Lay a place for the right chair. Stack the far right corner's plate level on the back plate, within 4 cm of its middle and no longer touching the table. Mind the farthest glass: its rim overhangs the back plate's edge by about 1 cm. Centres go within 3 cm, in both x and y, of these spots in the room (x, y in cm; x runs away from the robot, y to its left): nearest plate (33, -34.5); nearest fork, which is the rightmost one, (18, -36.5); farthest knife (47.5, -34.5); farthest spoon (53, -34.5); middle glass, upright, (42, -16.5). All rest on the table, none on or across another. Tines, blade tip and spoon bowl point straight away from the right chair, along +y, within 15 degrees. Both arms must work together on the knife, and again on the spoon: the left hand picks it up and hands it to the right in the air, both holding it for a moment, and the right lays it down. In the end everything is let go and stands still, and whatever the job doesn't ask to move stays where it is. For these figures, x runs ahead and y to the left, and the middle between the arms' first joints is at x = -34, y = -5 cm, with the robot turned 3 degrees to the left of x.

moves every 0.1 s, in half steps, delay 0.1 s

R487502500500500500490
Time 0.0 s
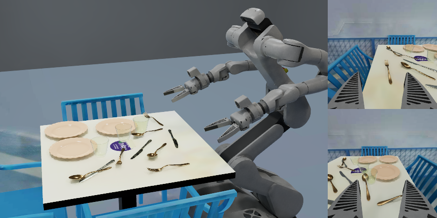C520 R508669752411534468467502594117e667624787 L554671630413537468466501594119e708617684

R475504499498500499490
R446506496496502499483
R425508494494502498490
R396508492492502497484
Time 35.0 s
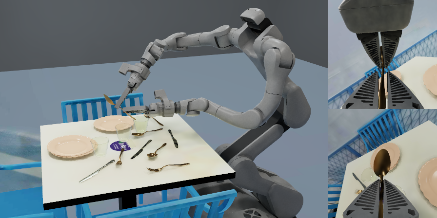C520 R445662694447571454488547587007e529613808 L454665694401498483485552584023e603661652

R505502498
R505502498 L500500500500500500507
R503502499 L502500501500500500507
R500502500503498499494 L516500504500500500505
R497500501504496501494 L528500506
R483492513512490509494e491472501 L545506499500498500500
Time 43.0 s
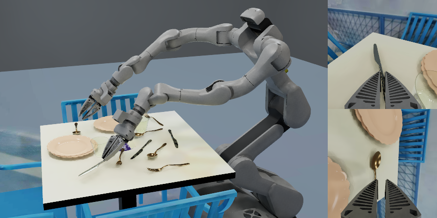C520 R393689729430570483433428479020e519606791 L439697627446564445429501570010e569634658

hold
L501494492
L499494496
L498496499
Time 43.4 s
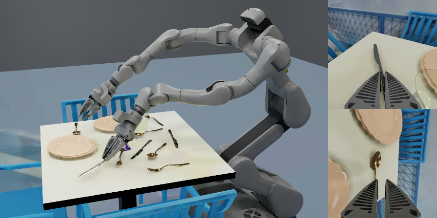C520 R393689729430570483433428479020e519606791 L439697627446565446429500570010e569634657

hold
hold
hold
hold
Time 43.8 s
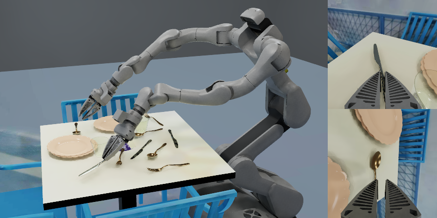C520 R393689729430570483433428479020e519606791 L439697627446564446429500570010e569634657

hold
hold
R511496493501496498500 L507494509500504500491
R522492487501492496500 L515488516500508500491
R542482473505482491506 L536484536501514498491
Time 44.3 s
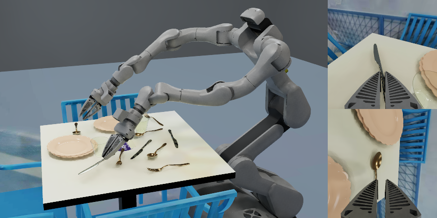C520 R397689728433572482432431476021e519603793 L440694629444564447432500573010e573639658

R556474463507476488506 L551480548501518498491
R571458449507468486506 L565472566501524498491
R585452441511464483500 L577468577501530498491
R593448436511460481505 L578466577501534498491e575562529
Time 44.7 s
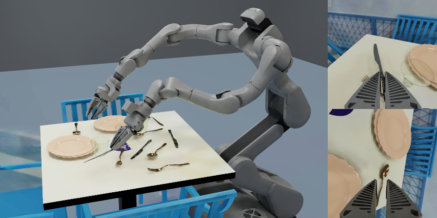C520 R413683718448582474431442456028e519596796 L451686643435564459446500584010e584650660

R594448434509460482500e499466504 L576466572499536497491e567550526
R595450437509460482505e497474497 L570468572501542498491
R598454435511460481500 L562468569501548498491
R598454433511458481505 L560472551498552499491
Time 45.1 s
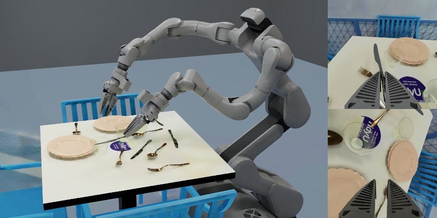C520 R434675706469590469439457434033e518590794 L463679659426565481473497596010e594655651

R595450430509460480500 L557470536494554500491e537468326
R597452433509460480505 L556466527494558500491e538436312
R597454431509460480500 L554466522491558501491e535416328
R598456433511460481500 L547464513491552501491
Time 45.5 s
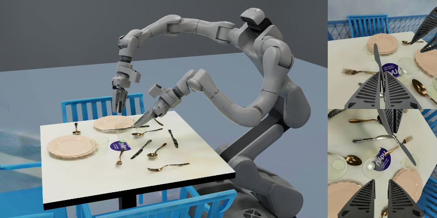C520 R451668696490595470451469418037e516586785 L473674669424565508509498600010e600648628

R598456433511460481500 L544466526495552502491
R583462441509464482500 L539472527496546501491e526400403
R571472449507470486500 L535474521496540501491e524396415
R553488464506480489500e502486441 L518474502497526503491
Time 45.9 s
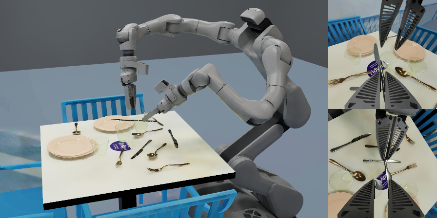C520 R468660686508597477469480407038e515583771 L482669678432565533542498591010e605632609

R537492473503486492500 L508480496497516503491
R512488485501492498500 L506490502497508501491
R503490491 L500492500e502478488
Le503482491
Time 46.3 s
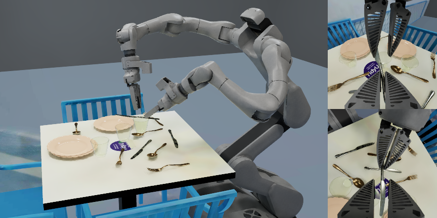C520 R473659682513597479474483405038e515581764 L483667678434565537549500587010e606624603

L498494495
hold
hold
hold
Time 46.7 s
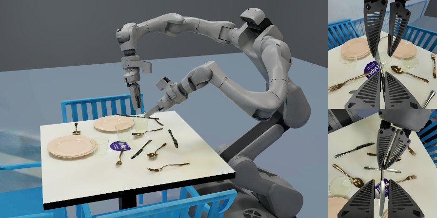C520 R473659682513597478474482405038e515582764 L483667677433565536548501588010e606622603

R501510498
R501520496
R503538492498502499495
R505554493498502499495e499504504
R506554496501502498495e500500500
R509534488
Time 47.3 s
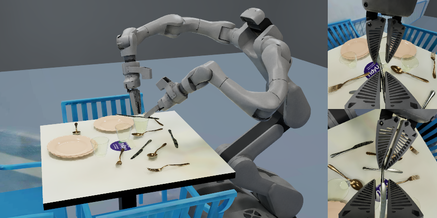C520 R473668681513597478473482406031e515583764 L483667677433565536548501588010e606622603

R505520487
R505518493
R503516499
R502512501
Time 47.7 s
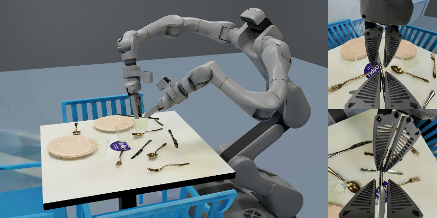C520 R474670679513596477473482406031e515583763 L483667677433565536548501588010e606622603

R499508502
R499508502
R501508503
R501508503
R501504503
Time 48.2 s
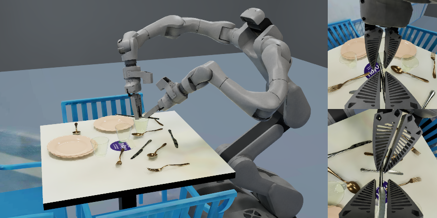C520 R474670679513597478473482405031e515583763 L483667677433565536548501588010e606622603

hold
hold
R500502500500500500470
R500502500500500500470
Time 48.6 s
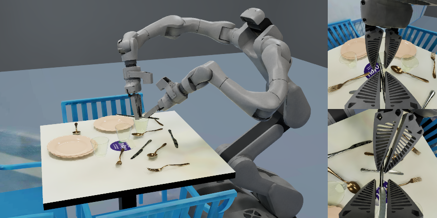C520 R474671679513597478473482405012e515583763 L483667677433565536548501588010e606622603

R500500500500500500489
R500500500500500500490
R500500500500500500490
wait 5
L500500500500500500514
L500500500500500500513
L500500500500500500512
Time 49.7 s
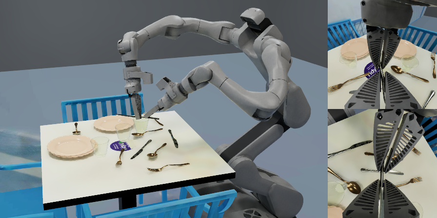C520 R474671679513597478473482405011e515583763 L483667677433565536548501588020e606622603

hold
hold
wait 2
L500500500500500500509
L500500500500500500509
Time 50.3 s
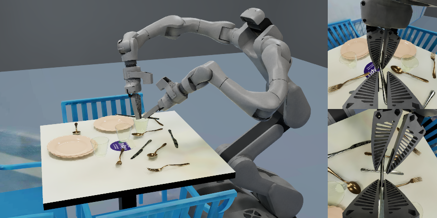C520 R474671679513597478473482405011e515583763 L483666677433565536548501588027e607621602

R497500501 L506494496500500500505
R497500503500504500490 L513488492e516460478
R483504513499518497490e498482516 L523480485500498500512e527446472
R468504523498532495490e499478525 L520464467499496504512
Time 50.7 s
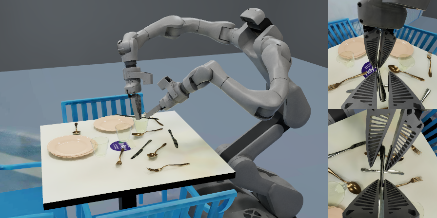C520 R473673681513596477468483407011e515583765 L486665678434565538549499587034e608618600

R446500532498548495490 L513474477499496504536
R436504541497560490490 L508492490499496502531
R431510550498568489490 L483518513501494504540e493502502
R431512550498570489490 L458536527502492507531e474520512
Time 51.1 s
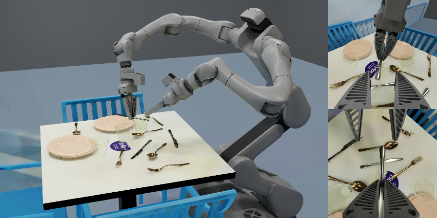C520 R462675688509595471434484427011e515581772 L487663677432563536547500588080e610616599

R438510548496570488490 L436546536504492508540
R442508543495570490490 L424554547505492508526
R445508542495570490490 L434554548504492506513
R450506539494570487490 L445546542504494506500
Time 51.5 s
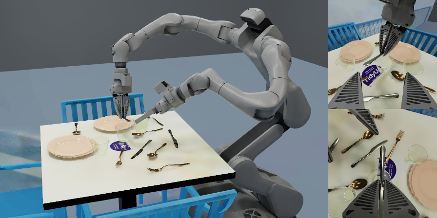C520 R450678697501594466406489468011e515582778 L475674685427559534542500591119e603623604

R450504537492570487490 L458532527502494505500
R453508536493570489490 L472524520
R454512539493568489490e500530513 L485512507
R459512536492568487490e499536508 L492504499
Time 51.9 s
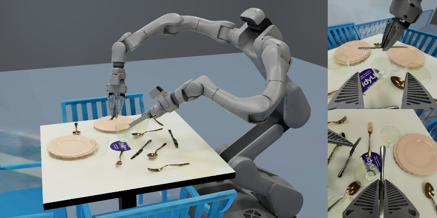C520 R438678704489592462402497522011e515585781 L469679690425557533540500592119e599628609

R463522544488570485490 L495498496
R462520541488570487490 L496500494
R463516538488568487490 L496500494
R463518538488568487490 L496500494
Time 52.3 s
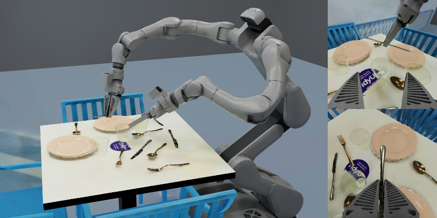C520 R431681710479590462421507561011e515590783 L469678690425557533540500592119e598628609

R463518538487568489490 L498500495
R464520540487568489490
R464520540487568489490e509554512
R460518539485570488490e510556514
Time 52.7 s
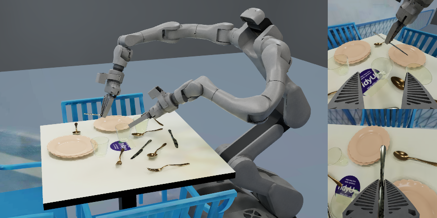C520 R422682717466588467464521591011e517599786 L468678689425557533540500592119e598628609

R469528540483568489490
R465524538483568494490
R466514530480568497490
R466514528479568499490
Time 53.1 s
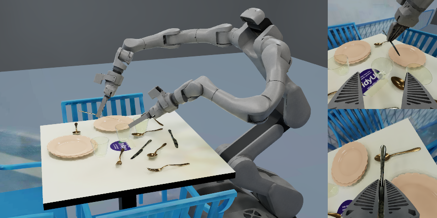C520 R415685723457586473505532595011e519606791 L468678689425557533540500592119e598628609

R468514529479568499490
R471514528477568498490
R470512525477568498490
R470512525479568499490
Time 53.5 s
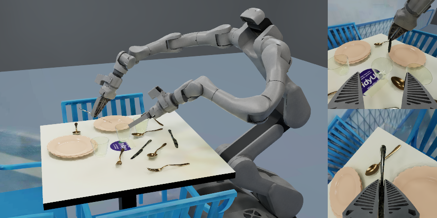C520 R408687729447583484547545576011e522613793 L468678689425557532540500592119e598628609

R472512520479568499490
R473512516477568498490
R473518516479560499490
R476524515483552500490
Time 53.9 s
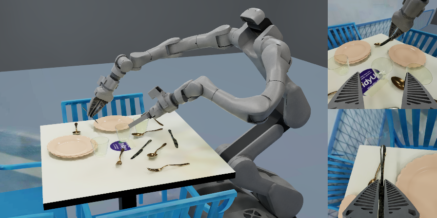C520 R401689735443582499576554537011e522619782 L468678689425557532540500592119e598628609

R478538509487536500490
R480550501492522499490
R484554498496510499490
R488552493
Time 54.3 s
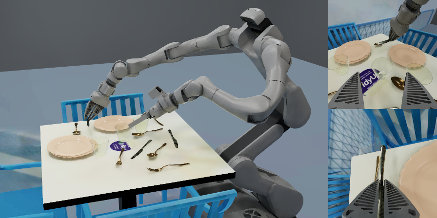C520 R398697736443582504580555524011e522622772 L468678689425557532540500592119e598628609

R492540493
R496532494
R498518495
R499512496
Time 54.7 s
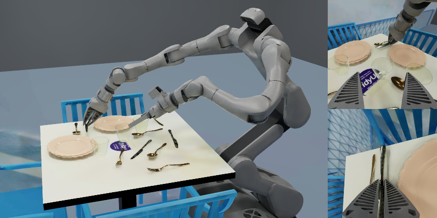C520 R396704736443582504580555524011e523623766 L468678689425557532540500592119e598628609

R499504496
R499502496
R499500496e503504491
R499500496
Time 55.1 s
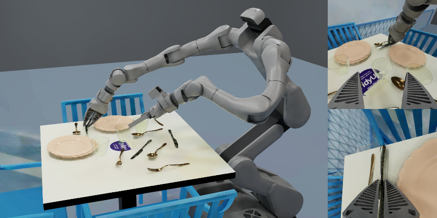C520 R396704736443582504580555524011e523624764 L468678689425557532540500592119e598628609

R503506499
hold
hold
R499496497
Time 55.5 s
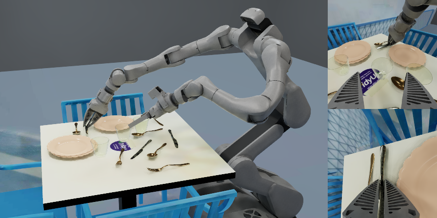C520 R396705736443582503580555523011e524624764 L468678689425557532540500592119e598628609

R499496497
R499496497
hold
hold
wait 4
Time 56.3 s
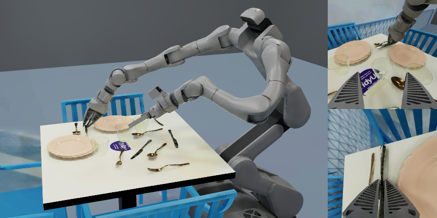C520 R396704735443582503580555523011e523624763 L468678689425557532540500592119e598628609

hold
R500502500500500500514 L490508505
R498500499500500500508 L482516508
R496498501500500500513 L469530521
R496496499500500500506 L456540527
R498490499 L449542528
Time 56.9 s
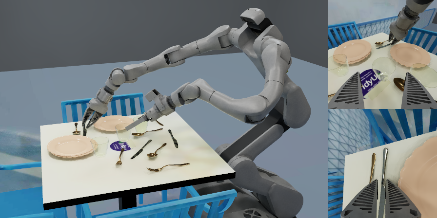C520 R396704735443582503580555523023e523624763 L462685690424558531539501592119e594629613

R501484498 L449540530
R505468498 L456532529503502499496
R508456501 L463526527
R521444506 L472516520502500501491
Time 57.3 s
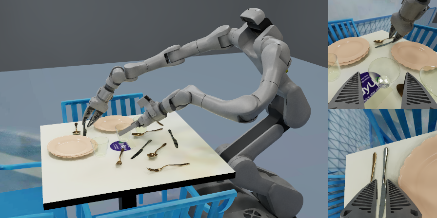C520 R398700734444583503581554524024e523623768 L453692694425558532539500592115e587631618

R531438509500498500500 L483510517502500501491e489510519
R551448518501496496500 L493504512502502501491
R564458528503494492500 L502506511503502499491
R587476536503492491500 L504506508501502498491
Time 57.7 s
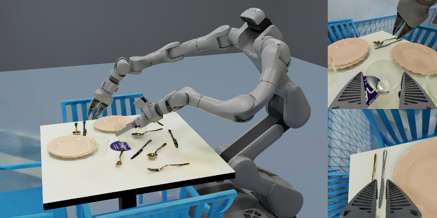C520 R410690737447585502582551527024e523619786 L451693695424557532539500592098e585631621

R601492543504490489500 L504504508501500498491
R606492547505490487500 L504502508500500500491
R602486547504490489500 L504500506500502500495
R603486544502488488500 L504490506501502498495
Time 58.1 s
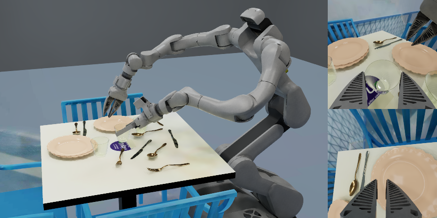C520 R430691743454589501584542535024e526613803 L451693696424557532539500592096e585631621

R608490543502488488500 L503480503500500500495
R608492543504488489505 L501474503500500500506
R608492541505490487505 L499478502
R607488539503490486500 L498486499
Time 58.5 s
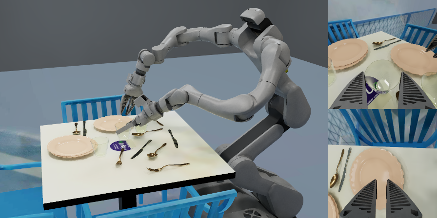C520 R457693753466594501584530545028e535603819 L451690696425558533540500592096e585631621

R600482534502488490500 L499492502
R601484532502488490500 L499494502
R602484530500488489500 L499496502
R578476520498490493500 L499496502
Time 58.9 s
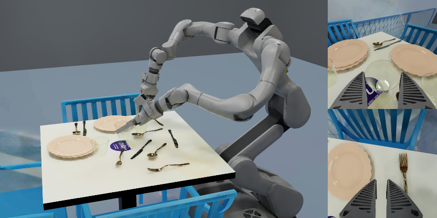C520 R479695761475597502583520552028e543596827 L451690696425558532540500592096e584630620

R555472511497492497500 L499496502
R530474505498494499500 L499496502
R510472497497494503500
R503484497
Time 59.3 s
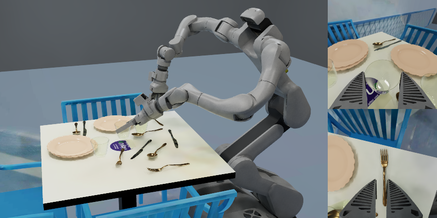C520 R490693764479598500581517556028e550591832 L451689696425557532540500592096e584630620

R494486494e498490499
R495494496
R498496499
hold
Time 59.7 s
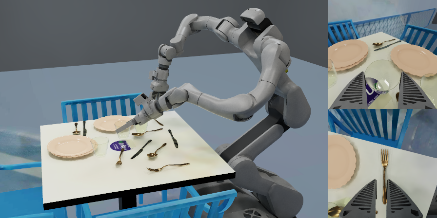C520 R489691763478597500581519556028e551590833 L451689696425557532540500592096e584630620

hold
hold
hold
hold
hold
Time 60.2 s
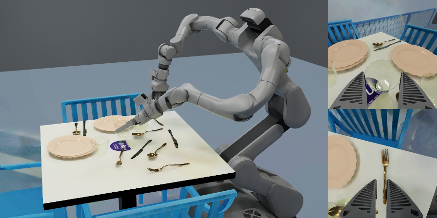C520 R489691763477597499581519556028e550590833 L451689696425557532540500592096e583630621

R502512501 L488500498
R502524501501502498500 L475500497
R505542504e480494491 L452502498
R502552507 L434500500
R504546508 L422496497
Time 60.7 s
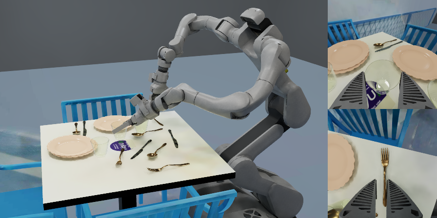C520 R488698763478597499581519555028e549589832 L443690696425558532540500592096e578627624

R504536506503502497500 L420496497
R499526502503502499495 L422496497
R506528506501502498495 L425498501
R503518503501500498491 L441506504
